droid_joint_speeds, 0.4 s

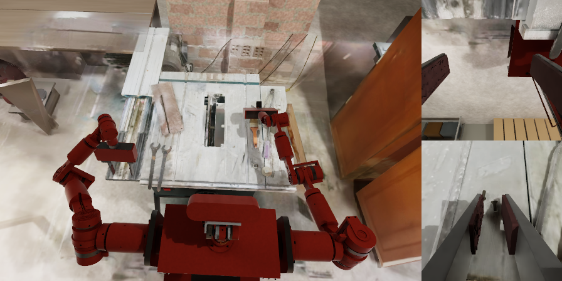R joints 160 -98 -100 -24 -1 47 11, 745 -197 23, 74 5 -67, 5 -100 -1, 17. L joints -133 -53 129 -111 -77 127 -60, 311 434 87, -31 0 -95, -1 -100 0, 80. Camera -89 27 1156, 48 1 -88, 4 -100 1

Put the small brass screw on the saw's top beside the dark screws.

[-0.06, -0.13, 0.05, -0.55, -0.21, 0.74, 0.47, 0.83, 0.00, 0.00, 0.00, 0.00, 0.00, 0.00, 0.00, 0.16]
